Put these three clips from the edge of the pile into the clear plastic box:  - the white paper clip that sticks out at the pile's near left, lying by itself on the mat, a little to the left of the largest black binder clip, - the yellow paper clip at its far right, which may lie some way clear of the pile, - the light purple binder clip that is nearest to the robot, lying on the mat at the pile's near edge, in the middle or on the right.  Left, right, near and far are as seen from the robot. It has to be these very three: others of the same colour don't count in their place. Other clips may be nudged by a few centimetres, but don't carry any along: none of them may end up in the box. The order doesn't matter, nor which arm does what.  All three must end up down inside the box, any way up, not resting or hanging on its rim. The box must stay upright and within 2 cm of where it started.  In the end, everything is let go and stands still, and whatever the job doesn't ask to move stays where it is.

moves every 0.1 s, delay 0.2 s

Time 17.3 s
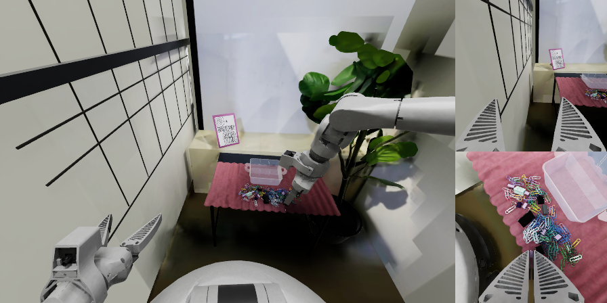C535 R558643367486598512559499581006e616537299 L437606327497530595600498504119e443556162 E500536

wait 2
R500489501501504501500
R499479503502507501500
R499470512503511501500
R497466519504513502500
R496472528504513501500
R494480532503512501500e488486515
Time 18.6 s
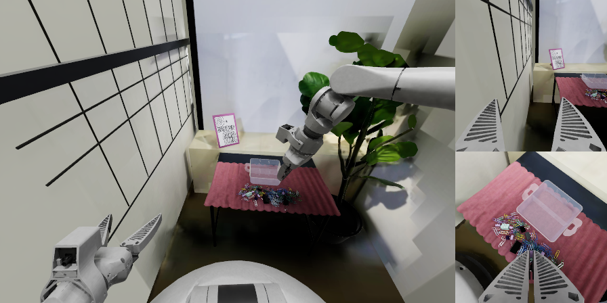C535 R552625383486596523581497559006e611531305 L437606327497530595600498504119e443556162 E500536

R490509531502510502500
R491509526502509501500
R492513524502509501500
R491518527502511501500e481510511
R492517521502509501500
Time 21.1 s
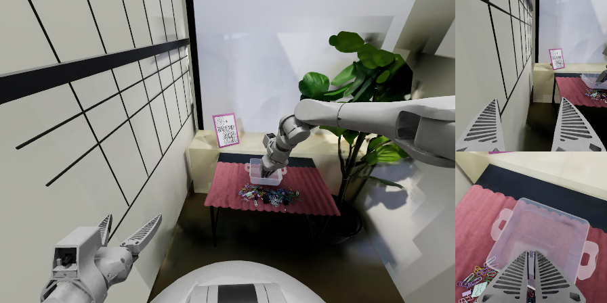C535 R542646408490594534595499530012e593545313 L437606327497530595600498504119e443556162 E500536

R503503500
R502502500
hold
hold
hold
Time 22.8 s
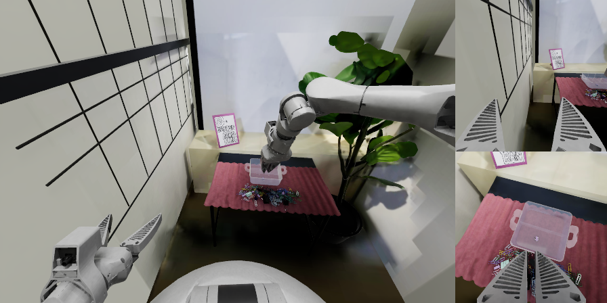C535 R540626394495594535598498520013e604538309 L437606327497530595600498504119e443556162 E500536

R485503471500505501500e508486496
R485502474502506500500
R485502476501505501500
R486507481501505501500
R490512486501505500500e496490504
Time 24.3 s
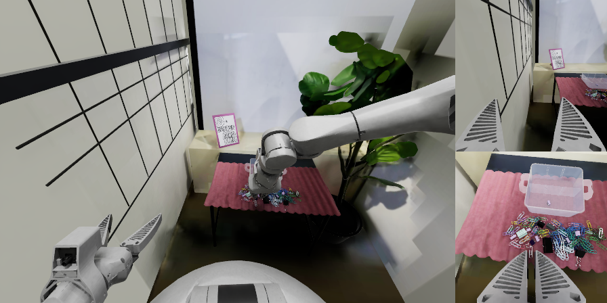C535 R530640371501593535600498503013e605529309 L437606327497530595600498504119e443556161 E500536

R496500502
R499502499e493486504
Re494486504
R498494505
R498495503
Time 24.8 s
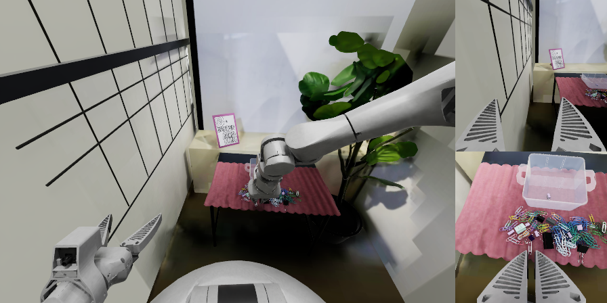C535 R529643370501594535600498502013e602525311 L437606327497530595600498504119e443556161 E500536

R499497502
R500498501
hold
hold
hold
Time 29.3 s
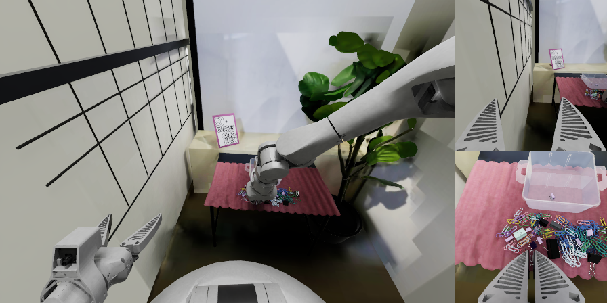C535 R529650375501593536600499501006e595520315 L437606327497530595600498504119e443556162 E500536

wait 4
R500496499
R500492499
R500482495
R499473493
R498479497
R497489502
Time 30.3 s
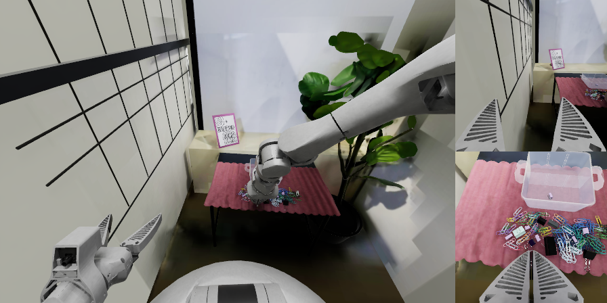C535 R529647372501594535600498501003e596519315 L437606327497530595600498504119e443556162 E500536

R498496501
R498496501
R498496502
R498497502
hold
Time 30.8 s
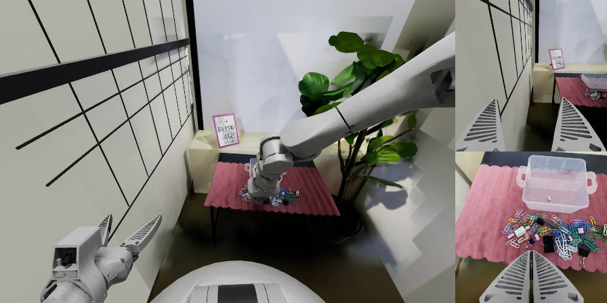C535 R529643372501594535600498501003e597516314 L437606327497530595600498504119e443556162 E500536

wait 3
R500489501
R501478502
R502466509
R504460515
R507461526
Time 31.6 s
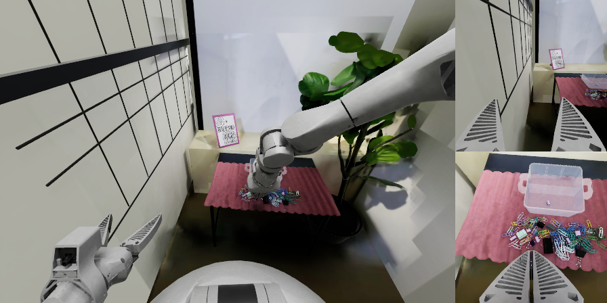C535 R529637372501594535600498501003e597513313 L437606327497530595600498504119e443556162 E500536

R510466533501499500500
R511478537
R510487537
R507494528e497510505
R506505525e496518507
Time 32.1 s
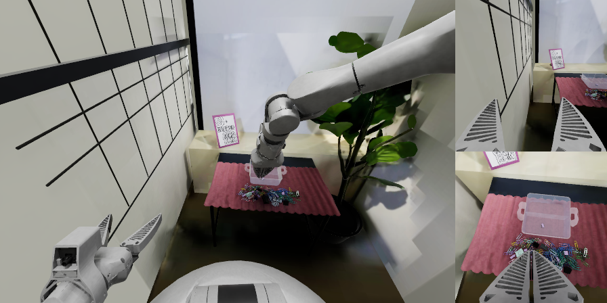C535 R532622386501593536600498502003e598507311 L437606327497530595600498504119e443556162 E500536

R511514529
R510514525
R506519521500498499500
R506527522
R505526516e492527507
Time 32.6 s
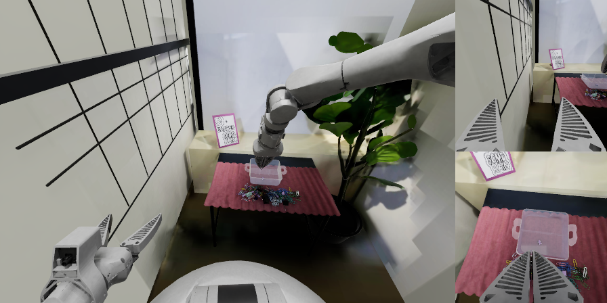C535 R535623400500593536600499502003e594513315 L437606327497530595600498504119e443556162 E500536

R504529510e494529505
R505533506
R504527502
R501522501
R502521502
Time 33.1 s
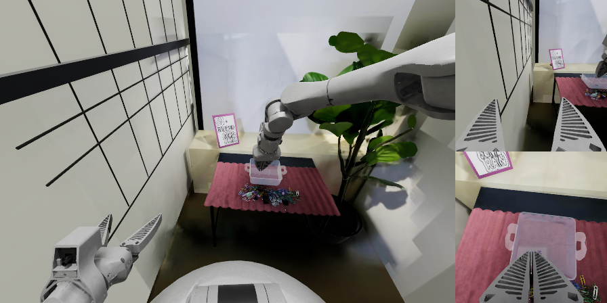C535 R536634407500593536600499503003e589523317 L437606327497530595600498504119e443556162 E500536

R502521501
R503519501
R504514500
R504512500
R504511501
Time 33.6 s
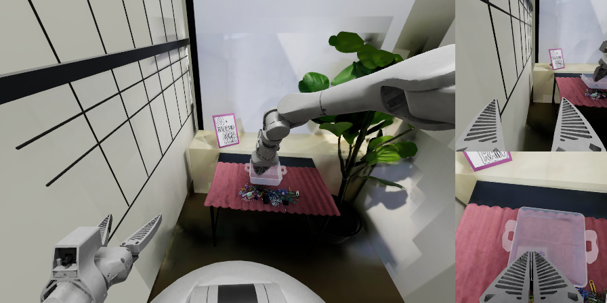C535 R536641408500593536600499504003e587528318 L437606327497530595600498504119e443556162 E500536

R504511501
R504511500e501511499
R503510500e501511499
R503511499
R504509499
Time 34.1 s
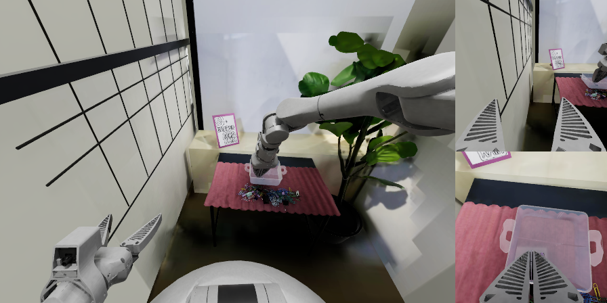C535 R536644409500593536600499504003e587531318 L437606327497530595600498504119e443556162 E500536

R502506500500499500511
R501504500500499500511
R502504499500500500508
R503504499
R502504499
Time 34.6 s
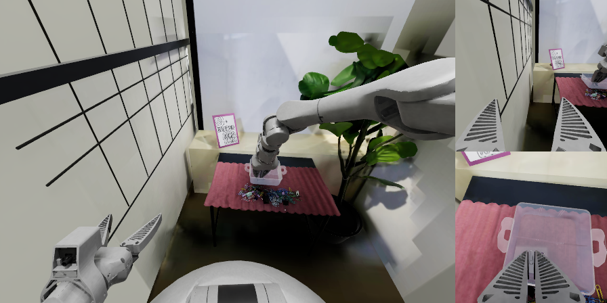C535 R536646409499593536600499504011e587533318 L437606327497530595600498504119e443556162 E500536

R501502500
hold
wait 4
R500492499
R500484498
R500473498
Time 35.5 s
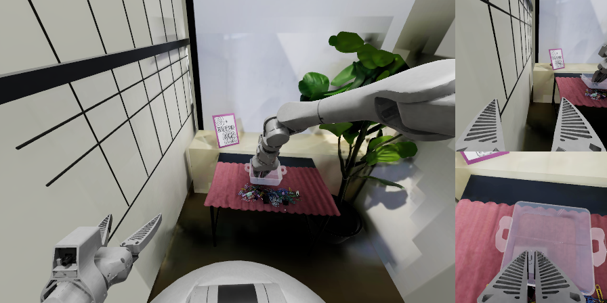C535 R537647408500593536600499504012e587532318 L437606327497530595600498504119e443556162 E500536

R499466498
R505462495500499500500
R511460491500498500500
R519467487500498500500e528483486
R527475485500498500500e532488482
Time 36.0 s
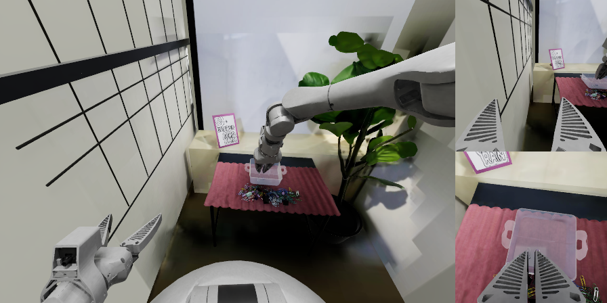C535 R538634406500593536600498505012e592526316 L437606327497530595600498504119e443556162 E500536

R527482486
R529487486500498500500
R533493483500497500500
R530495484
R529501485500498500500
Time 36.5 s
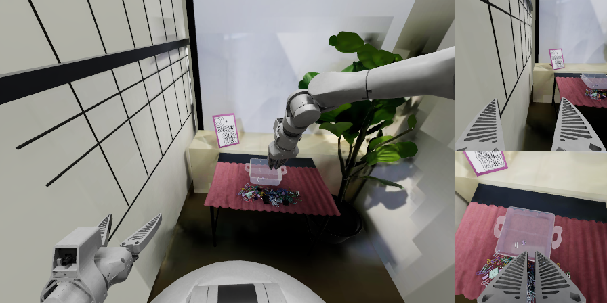C535 R549626400499593536600498509012e604520310 L437606327497530595600498504119e443556162 E500536

R531508485
R528510484500498500500
R521514488e516513483
R515517491500499501500e511515488
R512521490
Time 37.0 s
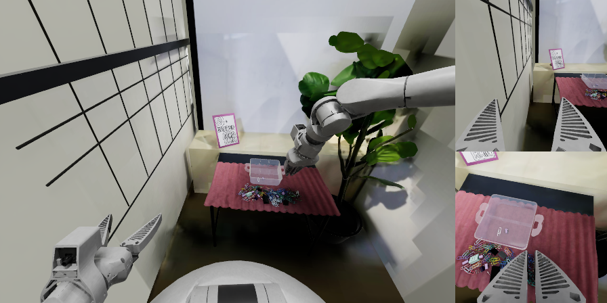C535 R564628393497593536599498513012e616521300 L437606327497530595600498504119e443556162 E500536

R509518491499499500500
R506511494
R503510496
R502511497499499500500
R502512497
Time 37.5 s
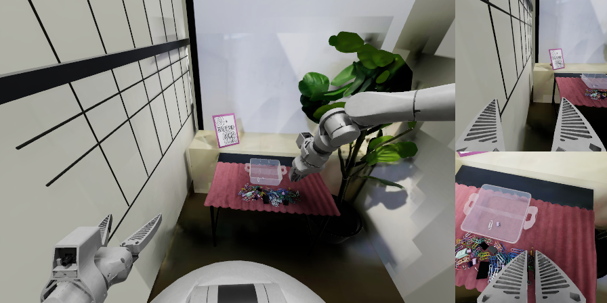C535 R569635390496593536599498515012e619525297 L437606327497530595600498504119e443556162 E500536

R503509498
R502508498
R502508498
R502508498
R502507498500499500500
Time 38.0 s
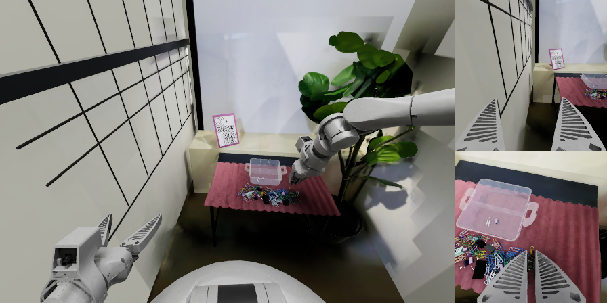C535 R569639390496593536599499516012e619527297 L437606327497530595600498504119e443556162 E500536

R502506499
R502504499
R502503499
R502502499
R502501499
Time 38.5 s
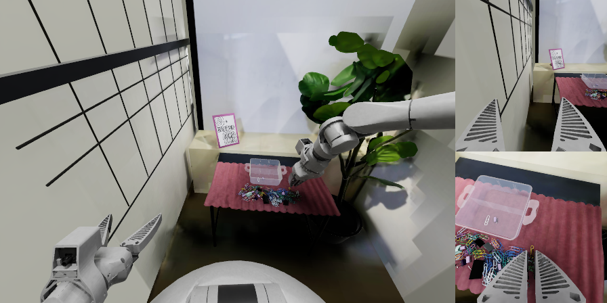C535 R569641390495593536599499517012e619528297 L437606327497530595600498504119e443556162 E500536

R502501499
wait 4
R500505505
R499510509
R498510507
R497509505
R497508505
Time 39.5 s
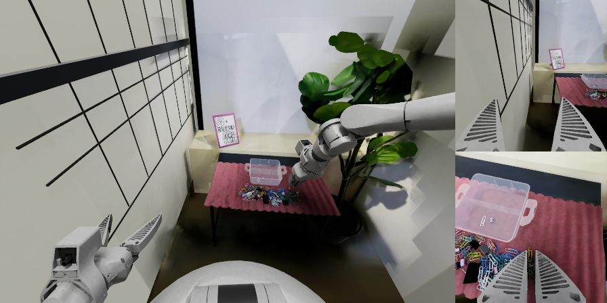C535 R570644391496593535599498516012e618529298 L437606327497530595600498504119e443556162 E500536

R497506504
R497504503
R497504502
R497503502
R498503502
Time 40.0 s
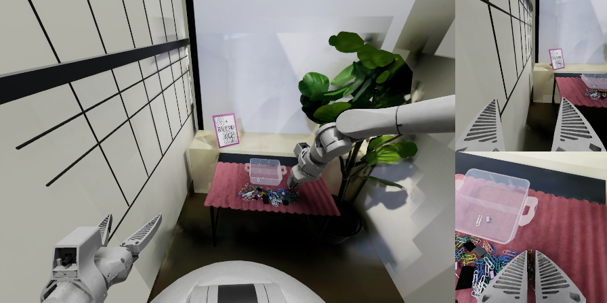C535 R570647392496594535599498516012e616530300 L437606327497530595600498504119e443556162 E500536

R498503502
R498502501
R497502501
R498503501
R498503501
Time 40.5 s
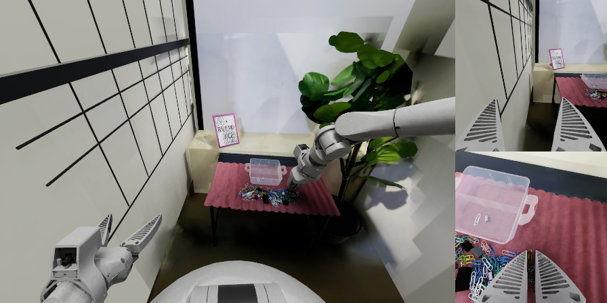C535 R570649393496593535599498516012e616531300 L437606327497530595600498504119e443556162 E500536

R498502501
R498501501
R498501501
R498501501
R498501501
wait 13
R499501501500500500494
R499501501500500500494
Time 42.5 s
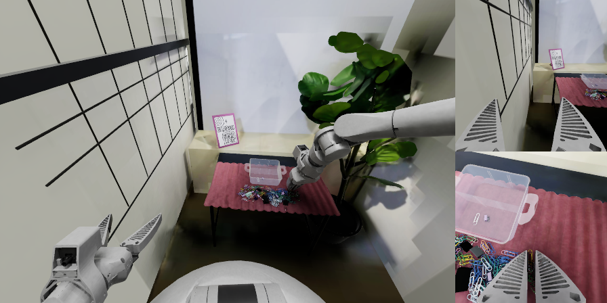C535 R570650393496593535599498517012e615531300 L437606327497530595600498504119e443556162 E500536

R499500500
hold
hold
hold
hold
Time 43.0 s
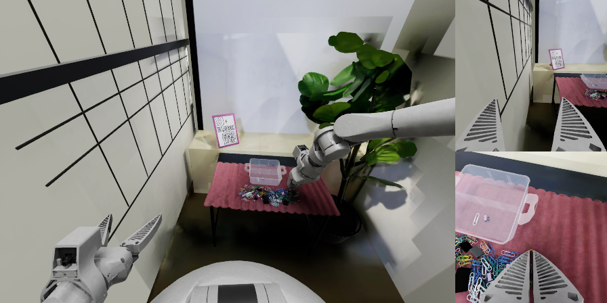C535 R570650393496593535599498517003e616531300 L437606327497530595600498504119e443556162 E500536

hold
R499496500
R499492500
R500482496
R500473493
R500480495
R499491499
R499497500
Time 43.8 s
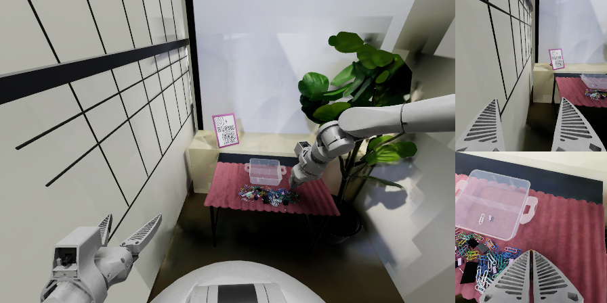C535 R570644391496593535599498517003e617529299 L437606327497530595600498504119e443556162 E500536

R499498500
hold
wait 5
R499489501
R498478501
R491466508
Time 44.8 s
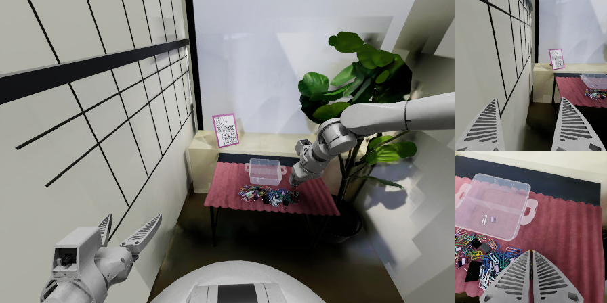C535 R570642390496593535599498517003e618528298 L437606327497530595600498504119e443556162 E500536

R484461514501501500500
R477470521
R473482523501501500500e480500521
R478491518e482504518
R479509513
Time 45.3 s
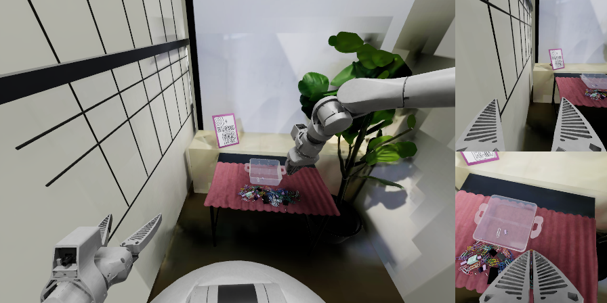C535 R562627396496593536599498515003e614523302 L437606327497530595600498504119e443556162 E500536

R476517516499501500500
R478516514
R484522511
R488527509500501500500
R492522506
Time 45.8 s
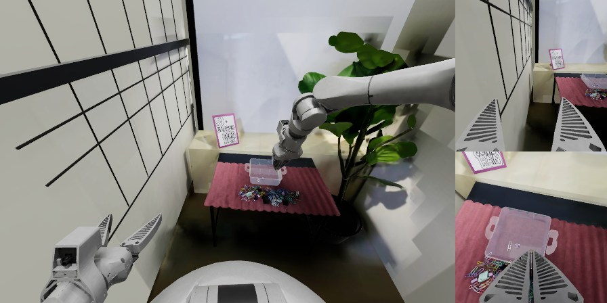C535 R552630404497593536599498514003e604525310 L437606327497530595600498504119e443556162 E500536

R496520503
R499519503
R500519502e496517501
R501517502e496516501
R502514499
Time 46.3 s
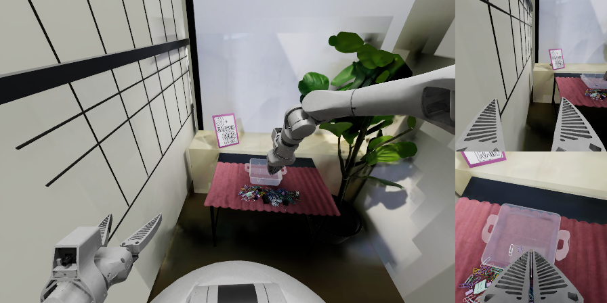C535 R549639406497593536599499513003e600531313 L437606327497530595600498504119e443556162 E500536

R502512499
R500509501
R501509501
R501509501
R501509501
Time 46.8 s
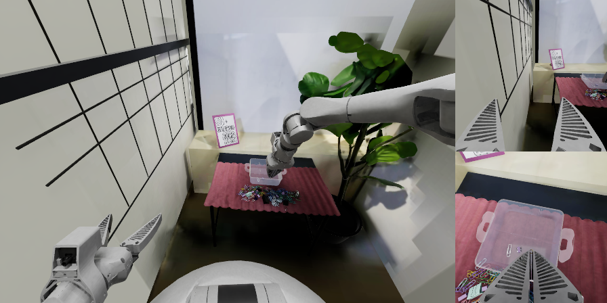C535 R549643406497593536599499513003e599534313 L437606327497530595600498504119e443556162 E500536

R501509501
R502508501
R502506500500500500511
R502505500500500500511
R502504500500500499508
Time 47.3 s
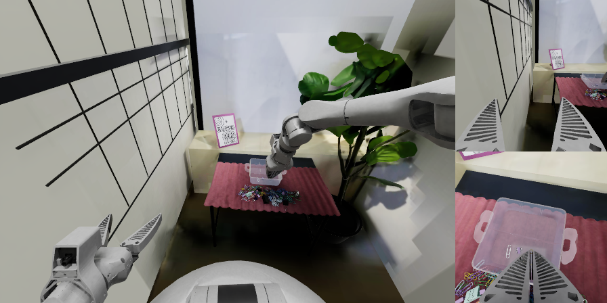C535 R549645407496593536599499513005e598536313 L437606327497530595600498504119e443556162 E500536

R503504500
R502504500
R503503500
R501502500
hold
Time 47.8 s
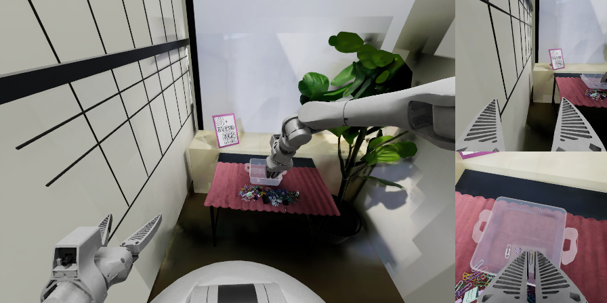C535 R549646407497593536599499513012e598536313 L437606327497530595600498504119e443556162 E500536

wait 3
R501489497
R501479494
R500464489
R499455485
R499454481500500502512
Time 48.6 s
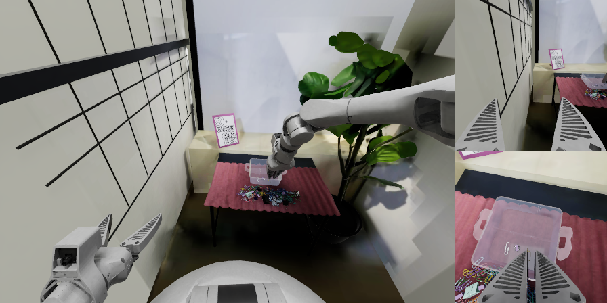C535 R550643405498593536599497513012e600534312 L437606327497530595600498504119e443556162 E500536

R499457479500500502512e522485484
R499467478501500501507e520489484
R500477477
R499487486
R499492496
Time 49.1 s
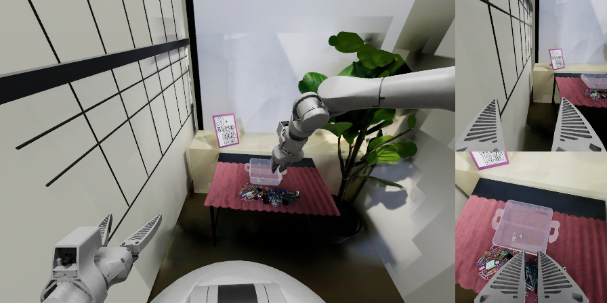C535 R551626394498593536599498513022e609526306 L437606327497530595600498504119e443556162 E500536

R499497499
R498497499
R498498499
R498498499
R498498499
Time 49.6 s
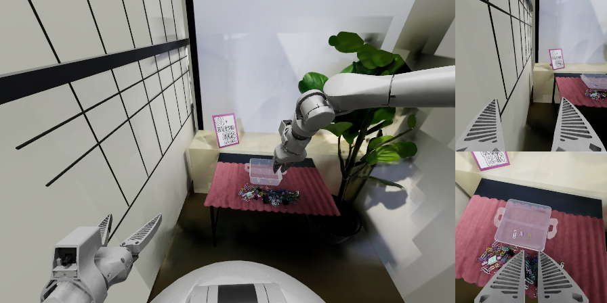C535 R552624392497593536599498513022e612525304 L437606327497530595600498504119e443556162 E500536

hold
hold
hold
hold
hold
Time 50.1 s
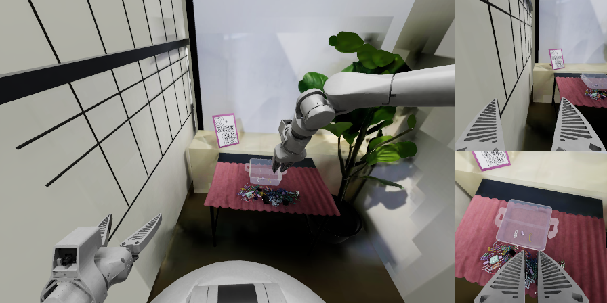C535 R551623392497593536599498513022e612525304 L437606327497530595600498504119e443556162 E500536

hold
hold
hold
hold
hold
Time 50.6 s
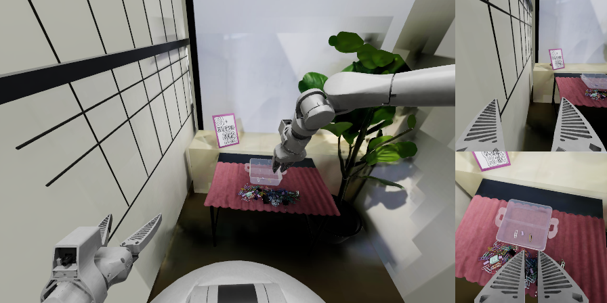C535 R551623392497593536599498513022e612525304 L437606327497530595600498504119e443556162 E500536

hold
hold
hold
hold
hold
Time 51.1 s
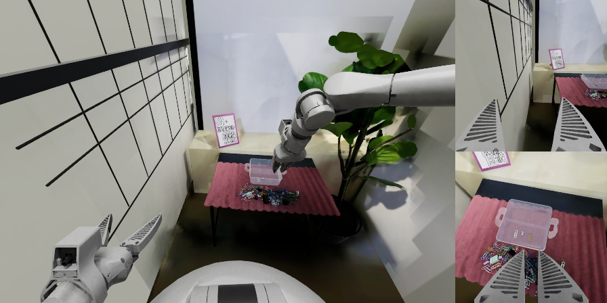C535 R551623392497593536599498513022e612525304 L437606327497530595600498504119e443556162 E500536

done
